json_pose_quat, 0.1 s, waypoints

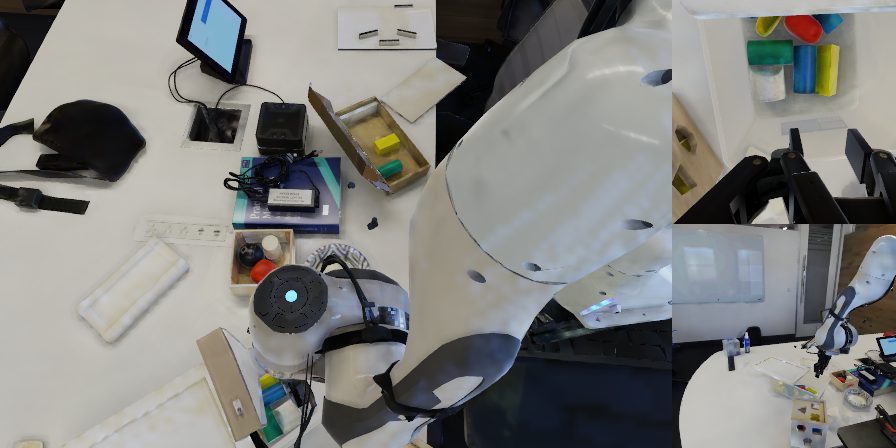R 498 199 179, 12 7 -99, 53 -85 0, 36. Camera 407 298 914, 3 -45 -89, -100 -7 0
{"arm": {"position": [0.498, 0.199, 0.179], "rotation": [0.019, -0.958, -0.277, -0.068], "gripper": 0.036}}

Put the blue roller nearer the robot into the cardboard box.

{"arm": {"position": [0.514, 0.203, 0.169], "rotation": [0.020, -0.960, -0.272, -0.064], "gripper": 0.037}}
